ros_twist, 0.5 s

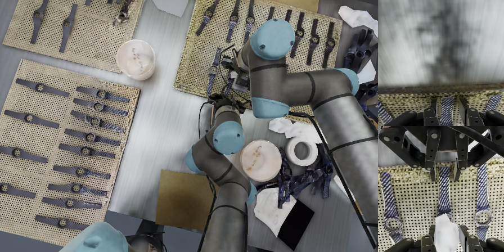R 740 84 84, 21 -2 -98, 12 99 0, 37. L 658 92 26, 60 -7 -80, 11 99 0, 36. Camera 443 226 708, 10 -2 -99, 20 -98 4

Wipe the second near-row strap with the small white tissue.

right_twist: {linear: {x: -0.042, y: 0.006, z: -0.012}, angular: {x: 0.03, y: 0.29, z: 0.00}}
right_gripper: {position: 0.000}
left_twist: {linear: {x: 0.001, y: -0.001, z: -0.001}, angular: {x: 0.00, y: 0.00, z: 0.00}}
left_gripper: {position: 0.033}
